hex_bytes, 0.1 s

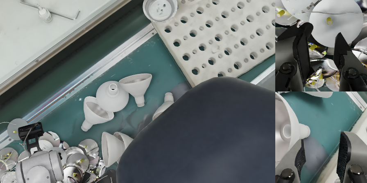R 158 908 101, -71 44 55, 26 -56 79, 35. L -295 963 -63, -24 97 7, 93 21 31, 21. Camera 1049, 0 99 16, 100 0 0

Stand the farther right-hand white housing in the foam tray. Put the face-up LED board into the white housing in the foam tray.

80A7D27EE8098017FAB787FA7FF81380D7E8810D4C
